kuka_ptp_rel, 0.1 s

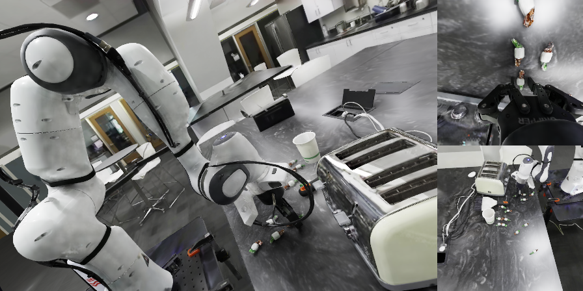R joints -5 27 -4 -148 -24 186 20, 463 -34 15, 17 -2 -98, 10 100 0, 42. Camera 309 -533 512, 13 94 -31, 84 -27 -47

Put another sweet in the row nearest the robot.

PTP_REL {A1 -0.34, A2 -0.67, A3 0.35, A4 -0.23, A5 0.00, A6 -0.46, A7 -0.07}
GRIP(41.9)
